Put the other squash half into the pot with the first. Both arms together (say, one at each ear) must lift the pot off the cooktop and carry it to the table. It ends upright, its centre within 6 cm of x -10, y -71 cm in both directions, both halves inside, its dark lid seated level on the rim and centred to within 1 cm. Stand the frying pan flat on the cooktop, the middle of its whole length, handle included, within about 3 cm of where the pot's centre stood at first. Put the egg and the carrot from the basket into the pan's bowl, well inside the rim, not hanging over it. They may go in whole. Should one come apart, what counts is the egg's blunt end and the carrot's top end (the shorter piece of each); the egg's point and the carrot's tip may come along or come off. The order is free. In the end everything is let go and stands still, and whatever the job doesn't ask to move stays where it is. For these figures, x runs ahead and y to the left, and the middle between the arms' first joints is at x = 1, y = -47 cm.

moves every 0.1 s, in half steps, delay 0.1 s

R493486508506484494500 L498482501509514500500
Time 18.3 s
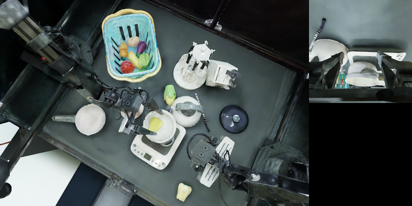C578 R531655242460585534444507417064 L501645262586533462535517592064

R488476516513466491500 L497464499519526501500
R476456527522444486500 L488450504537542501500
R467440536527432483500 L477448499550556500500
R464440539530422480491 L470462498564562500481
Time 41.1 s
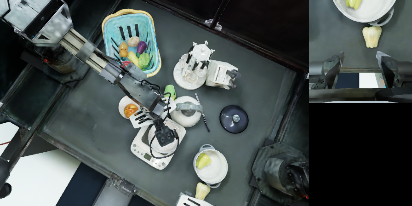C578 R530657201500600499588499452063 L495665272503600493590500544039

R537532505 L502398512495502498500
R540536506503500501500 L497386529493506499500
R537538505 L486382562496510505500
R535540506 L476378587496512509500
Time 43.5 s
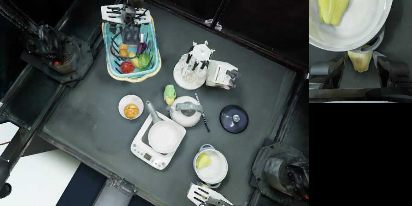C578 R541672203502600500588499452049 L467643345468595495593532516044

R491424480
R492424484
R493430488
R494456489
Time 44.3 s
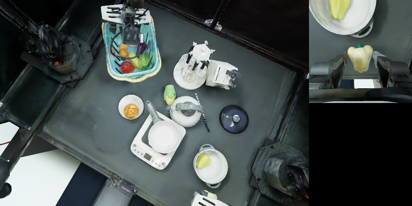C578 R541658201502600500588499452049 L467643345469595495594532515044

R494496494
R494496494
R494496492
R494496494
R494496494
R494496494
R494496494
R494496492
R498484513499482503490 L496524497498498501500
R503472530499464503490 L494548494496498502500
R514476565501446502490 L493568495
R522488592501438502490 L492578493
R528504603502436499490 L492576493
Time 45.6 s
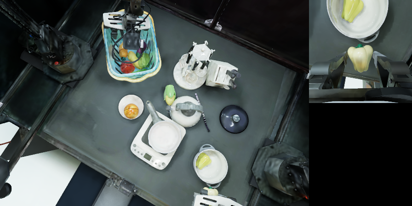C578 R541654208499600500597500478049 L466652344468594493593533515044

R528516599502440499490 L493572495
R525532577501454497490 L494558494
R522542558499468498490 L496548493
R516550530498484496490 L498538492
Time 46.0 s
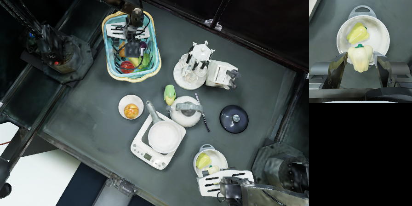C578 R545657224498600500599502516049 L465665343468594493593533515044

R512554514500494496490 L498534492
R509548504 L499530494
R508540502 L500526496
R509526504 L497518495
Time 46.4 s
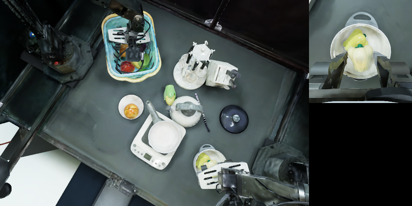C578 R545663226498600500598502519049 L465670342468595493593533515044

R508518502 L496510497
R508512502500500496514 L496506497501498502460
R510512502500500496510 L496504497501498502460
R510510502500500496507 L497504499501500502462
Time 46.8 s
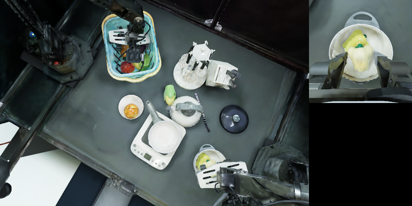C578 R545664226498600500598502519059 L465671342468594493593533515038

R508508502 L499504498501500502463
R508510502 L499504498501500502463
R508510502
R510508502 L498484501
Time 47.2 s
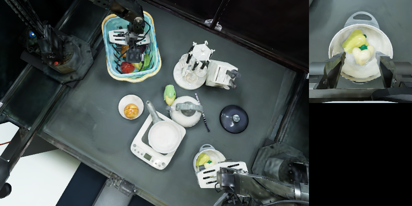C578 R545664226498600500598502519059 L465671342468594493593533515038

R510506502 L498466505
R510506502 L501448506
R510506502 L507436510
R508506502 L510420510
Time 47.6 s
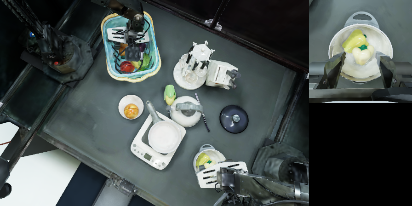C578 R545664226498600500598502519059 L464665342465594492592535515037

R508506502 L513406511
R508506502 L514394509
R508506502 L511388508
R510506502 L508402507
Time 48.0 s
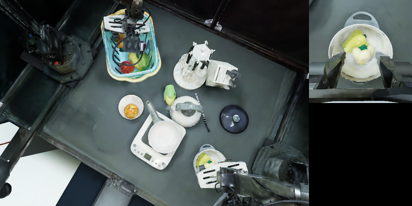C578 R546664226498600500598502519059 L465651343466594493592535515037

R507506501 L506418508
R505504502 L506450506
R505504502 L506472506
R504504503 L505486504
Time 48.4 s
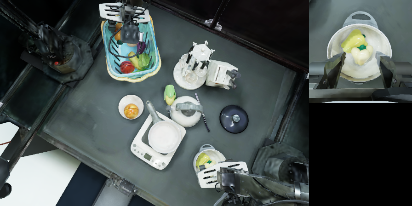C578 R546665226499600500598501519059 L465640343465594493592535515037

R504504503 L506488503
R503504501 L505490504
R503504501 L505490504
R503504501 L505490504
R503504501 L506488503
R503504501 L505490504
R503502501 L505492504
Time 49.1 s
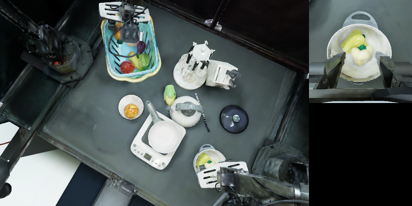C578 R546665226499600500598501519059 L465639343466594493593535515037

R503502501 L505494504
R503502501 L505494504
L502492504
L504494503
L502494504
L504494503
L502494504
L502494504
L502494504
R500482500 L514476484500502491490
R498464501 L525456462500502487490
R499448507501508502500 L542450421500506479490
R498438513500516504500 L553454390498510476490
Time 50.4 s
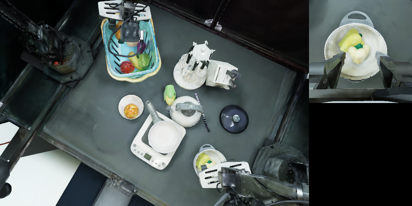C578 R548661226502600500598498518059 L469634338472596493595529515037

R503436523500528504500 L563472367500512475490
R509436529500538504500 L567486358498512474490
R524450546500554504500 L569494352498512474490
R536462558500564504500 L570498351499510473490
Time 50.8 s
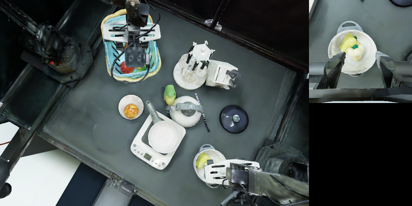C578 R551653231501600500600499500059 L479631318485599494598516510037

R542476570499570503500 L570496351499510473490
R548486574500574500500 L570496351499512473490
R553494574500574500500 L571496353499512473490
R552494576501574502500 L572496351498510471490
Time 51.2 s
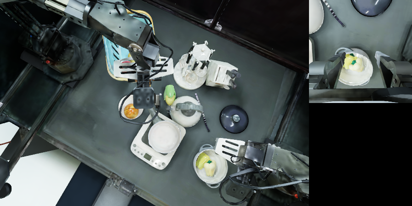C578 R559649245501600500588499453059 L492630289501600495600499503037

R552496576501574502500 L570512354498510471490
R551498579501574502500 L570526354498510471490
R548500574499568503495 L562554370500510470490
R545500571501566502495 L557576381500510470490
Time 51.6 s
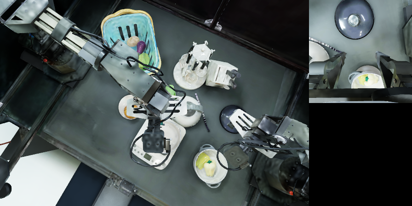C578 R570649258501600499559499419057 L504636265516598494599483498037

R536504563501556502500 L541584410500508475490
R527508556501546502500 L531578436500506482490
R517518541502534504500 L519568463499502489490
R509526529502524504500 L508562482499500494490
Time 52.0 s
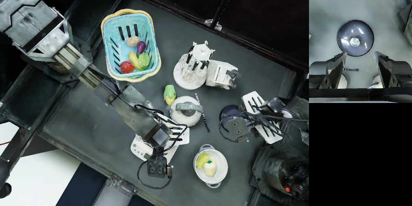C578 R576652267501600499532498405054 L510651253526596494596473494037

R500518516501512502500 L502550492
R498510505 L496536493
L496520493
L496508493
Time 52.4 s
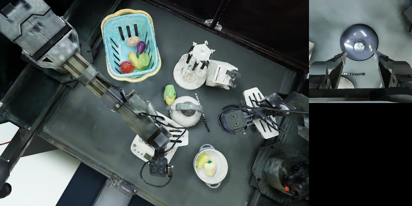C578 R577654269501600499528498404054 L511659253527596494596472494037

L495502496499500498514
L494498494499502498510
L495498496499502498508
L497494495
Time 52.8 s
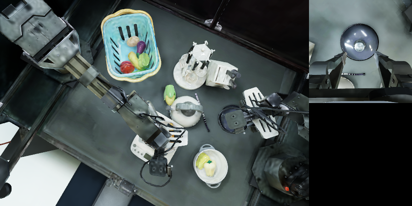C578 R577654269501600499527499404054 L510659253527596494596472494046

L497496495
L497496495
R498496501 L496502497500500500500
R498494501503498501500 L496508502503500501500
R498496501 L496506502
R498496501 L496502497
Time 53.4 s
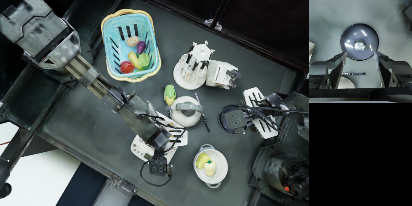C578 R576654269500600499527499404054 L510661253527596495596473494046

R498496501 L498498496
R498496501 L498498496
R498496501 L498498496
R498496501 L497498495
R498496501
R498496501 L498498496
R498496501 L498496496
R498496501 L498498496
L498496496
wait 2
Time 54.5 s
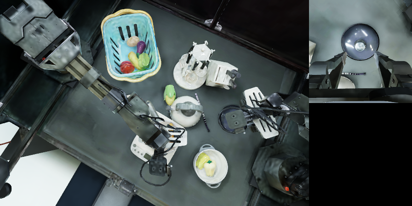C578 R576654269500600500527500404054 L510661253527596495596473493046

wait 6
R500518500 L497462499497500499500
R502536499 L493428495496502497500
R503548496 L487402523497494499500
R503550496 L485392544496484502500
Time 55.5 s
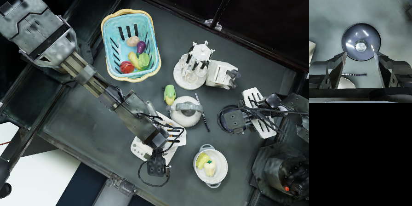C578 R576658269499600501527501404054 L508653254526596496596473494046

R502548495 L479394584497474504500
R503546494 L473398614498466505500
R502542495 L464428646499462507500
R503538494 L458456659501460506500
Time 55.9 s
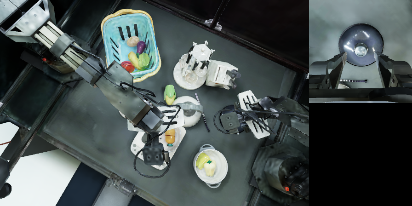C578 R576665269499600501527501404054 L502636270525597499596476511046

R503536494 L453484663501460506500
R503534494 L451500662501462506500
R503528494 L451506662503464505500
R503526494 L452510661504464507500
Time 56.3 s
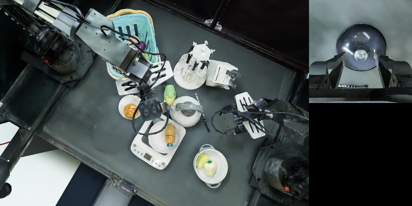C578 R576669269499600501527501404054 L494633295522597503593478530046

R503518494 L451510662502464508500
R503510494 L448512662502464508500
R503508494 L448512662502464508500
R505508493 L448514662502464508500
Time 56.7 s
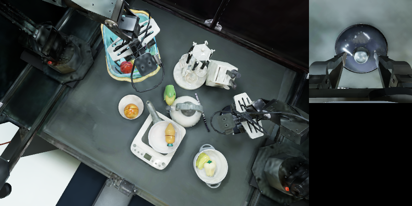C578 R576671269499600501527501404054 L484633327518598510583479552046

R503506494 L454528643501466506512
R503506494 L459542626501468506512
R503506494 L473562578499480507509
R503506494 L484572542499488507500
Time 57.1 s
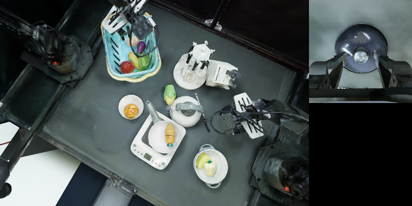C578 R576671269499600501527501404054 L477637350515598514572480567059

R503506494497500499460 L494556514499496507500
R503506494497500499460 L497534506498498505500
R504506495497500499460 L496520505498498505500
R504508495496500497475 L497514506
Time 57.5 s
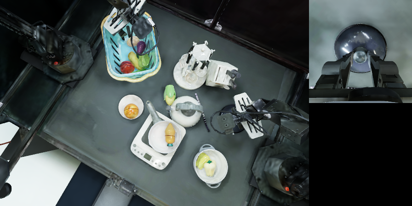C578 R576670269499600501527501404026 L476643351514598514571480567060

R506508494496500497475 L496516505499498507500
R504506495496500497475 L497514506498498505500
R504490495 L498508505
R504472495 L500504504499500503500
R504450498 L500506504
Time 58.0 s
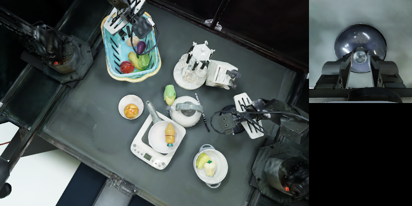C578 R577669268501600499527498404026 L476643351514598514571480567060

R498434505 L502506504
R498438508 L500508504
R498446508 L500508504
R498466505 L500508504
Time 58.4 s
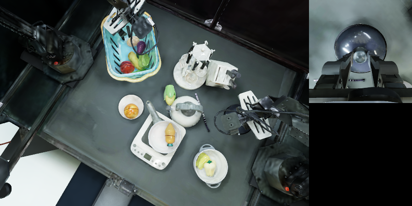C578 R576660268501600498527498404026 L476643351514598514571480567060

R498482505 L500508504
R499490507 L500506504
R498492508 L501508502
R498492508 L501508502
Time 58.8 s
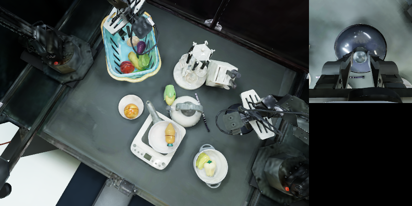C578 R576658268501600498528498404026 L476643351514598514571480567060

R498494508 L501508502
R498494508 L500508504
R498494508 L501508502
R499494507 L502504504
R499496507 L499506503
R499496507 L499504503
R499496507 L502504504
R499494507 L501504502
R499496507 L502504504
R500496504 L501504502
R500496504 L502504504
R500496504 L501504502
R500496504 L500504504
R490482494503496501490 L497528504
R480468484504492503490 L493554504500498504500
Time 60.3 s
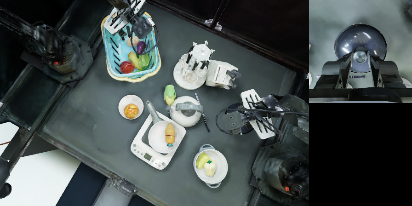C578 R576657268501600499528499404026 L477644351514598513571480567060

R464458458502484504490 L491576500
R452454440501480502490 L487586498
R443462422500476500490 L487586498
R435468412500474500490 L487580498
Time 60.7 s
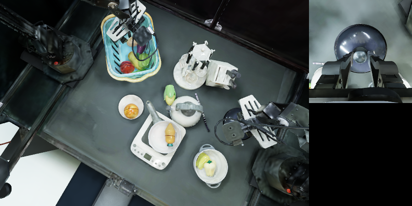C578 R569650259500600500537500407026 L475657351513598513571481568060

R431480405500474500490 L489568501
R429488402500472500490 L493556504
R430498403500474500490 L494546506
R432506407500474500490 L492542506500498504500
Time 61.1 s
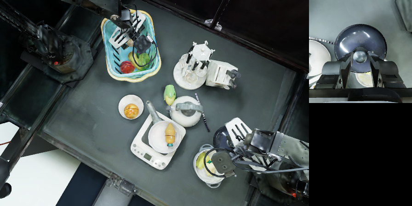C578 R558647242500600500552500414026 L475666351514598513572481567060

R439514415500476500490 L494536510
R443518424500478500490 L491534509
R456524442500484500490 L491524509
R466526457498486501490 L490516507
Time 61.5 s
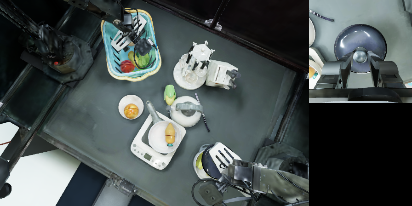C578 R549650230500600500562500421026 L475670351513598513572481567060

R479516477500492500490 L489510506500496504460
R489508488 L489508506502496504460
R495502496 L490508503499498503460
R496502497 L492508502499500503460
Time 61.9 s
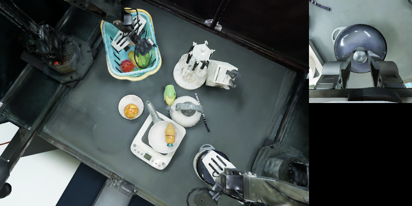C578 R546652226500600500565500424026 L475671352513598514571481568055

R496502497 L490508503499500503460
L491490500
R499502498 L494470497
L497452495
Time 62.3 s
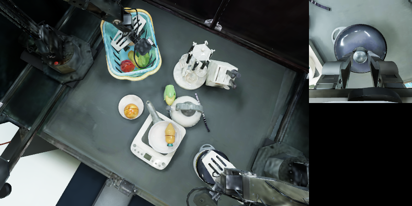C578 R546652226500600500565500424026 L474669352512598514571482568055

L504442495
L510426497
L514414497
L515400499
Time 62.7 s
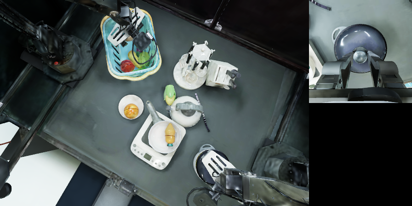C578 R546652226500600500565500424026 L474657352512598514570482569055

L512392498
L511406499
L508422498
L505454497
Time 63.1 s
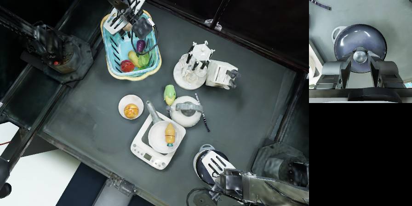C578 R546652226500600500565500424026 L475641352512598514570482569055

L505478497
L508490498
L506494499
L505494497
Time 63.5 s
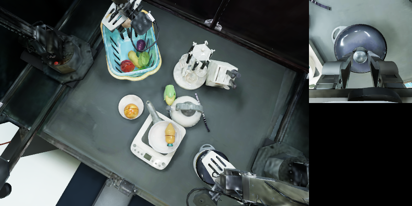C578 R546652226500600500565500424026 L475639352511598514570482569055

L505496497
L506494499
L508494498
L506494499
L506494499
L506496499
L505496497
L505496497
L508496498
R500508500 L515476476498496496490
R500516500 L518458454495488496490
R500520500 L530452412493478495490
R500520500 L533458383491472496490
R498514501 L537472358488470495490
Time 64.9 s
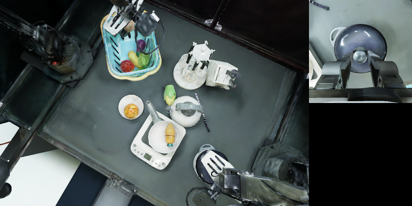C578 R546655226500600500565500424026 L479632339513598512559483579055

R498510501 L539486348488468495490
R500506500 L540494345488466495490
R498506501 L542494344488468495490
R498506501498500501525 L542496344488468495490
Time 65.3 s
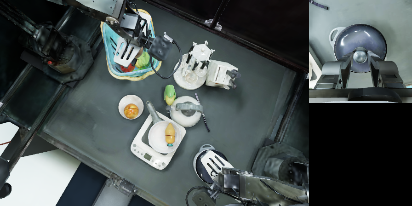C578 R546656226500600500565500424026 L485631312515599506538488592055

R500506500500502500525 L540496345488466495490
R499506498499502498521 L539496343488466495490
R504508495 L541496342487466493490
R504508495 L542506344487466493490
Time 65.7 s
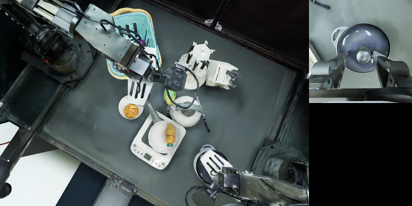C578 R545655227498600501565501424049 L492631284517599502515496599055

R504508495 L540516345487466493490
R504490495 L537544360487466493490
R504474495 L534568373487466493490
R511452503 L529580405490472494490
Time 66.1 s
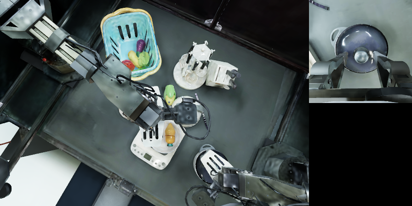C578 R547655226502600500565498424050 L498639259520598498491504600055

R512434510 L522580431493480495490
R526430520 L514572463495490496490
R540432528 L510562481
R554442537500500504500 L504550495
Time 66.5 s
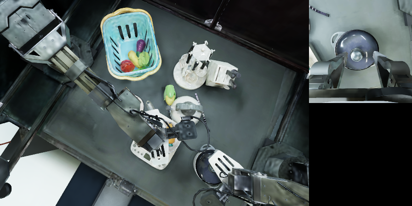C578 R551646227502600500565498424050 L500651250521598496483508598055

R563450541 L501540502
R560466536 L501522502
R550476530 L500510500
R529486516 L501502502502500499514
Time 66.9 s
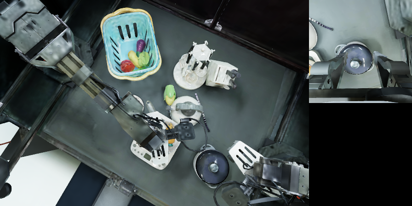C578 R562638234501600500566499425050 L501658250522598495483508598055

R514494509 L499500503502500499510
R505498504 L499500503502500499508
R502500504
R502500504
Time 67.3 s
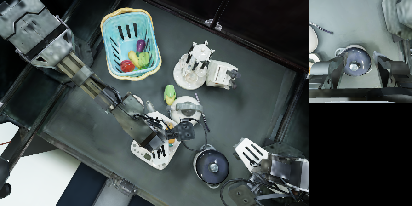C578 R563637234501600500566499424050 L501658250522597496482508598063

R501498506
R500498504 L499504503
R502500504 L498508505503500501500
L499506503
R500498504
